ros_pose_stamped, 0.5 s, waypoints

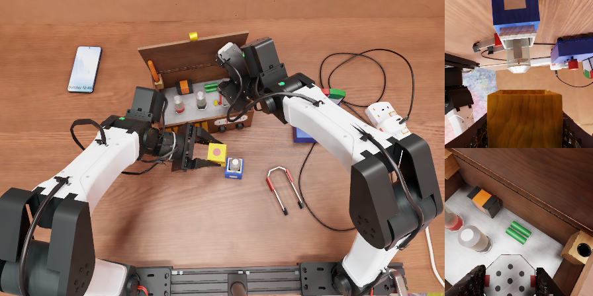R 456 7 124, 50 47 -73, 69 -73 1, 39. L 275 37 131, -8 -88 -47, 99 -14 9, 42. Camera 65 30 792, 32 -1 -95, -3 -100 0
right_pose: {position: {x: 0.4563, y: 0.0066, z: 0.1242}, orientation: {x: -0.864, y: -0.344, z: -0.342, w: 0.133}}
right_gripper: {position: 0.0388}
left_pose: {position: {x: 0.2753, y: 0.0366, z: 0.1315}, orientation: {x: 0.663, y: 0.543, z: -0.361, w: 0.367}}
left_gripper: {position: 0.0416}

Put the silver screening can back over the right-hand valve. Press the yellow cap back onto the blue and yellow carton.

right_pose: {position: {x: 0.4597, y: 0.0070, z: 0.1094}, orientation: {x: -0.867, y: -0.347, z: -0.335, w: 0.127}}
right_gripper: {position: 0.0326}
left_pose: {position: {x: 0.2752, y: 0.0366, z: 0.1313}, orientation: {x: 0.663, y: 0.543, z: -0.361, w: 0.367}}
left_gripper: {position: 0.0307}
